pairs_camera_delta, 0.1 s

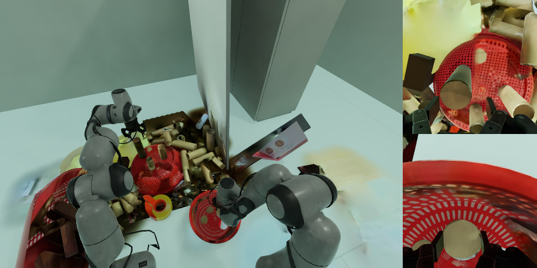R 122 481 1141, 0 70 71, 74 48 -47, 54. L -410 23 1185, 2 68 73, 93 -28 23, 68. Camera 1180, -1 -69 -73

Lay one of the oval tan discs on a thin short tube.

R: position x=+5 y=-25 z=-23 rotation rx=+1.1 ry=+0.1 rz=-0.7 grip=-40 | L: position x=+35 y=+18 z=-32 rotation rx=-0.3 ry=-2.0 rz=-0.9
